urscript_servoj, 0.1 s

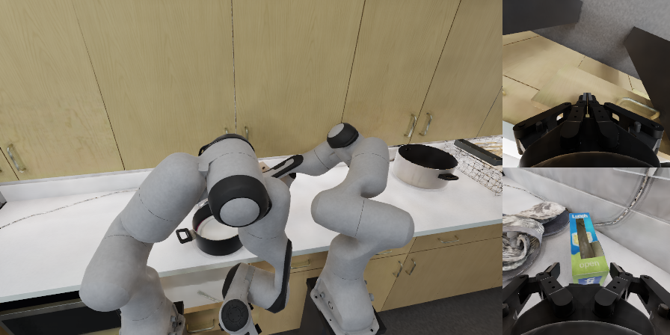R joints -36 73 46 -115 -17 205 -102, 672 -99 61, 59 56 -58, 71 -71 4, 85. L joints -98 39 6 -151 114 154 -95, 48 42 -53, 46 -5 -89, -32 92 -22, 1. Camera -451 86 889, 83 -16 -53, -19 -98 0
servoj([-0.6262, 1.2686, 0.8046, -2.0090, -0.3044, 3.5701, -1.7776]) # right
rq_move(1) # right
servoj([-1.7055, 0.6721, 0.1126, -2.6275, 1.9880, 2.6954, -1.6657]) # left
rq_move(251) # left

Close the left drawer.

servoj([-0.6259, 1.2861, 0.8041, -1.9976, -0.3115, 3.5725, -1.7796]) # right
servoj([-1.6924, 0.8116, 0.0752, -2.5214, 2.1028, 2.6226, -1.7914]) # left
rq_move(255) # left
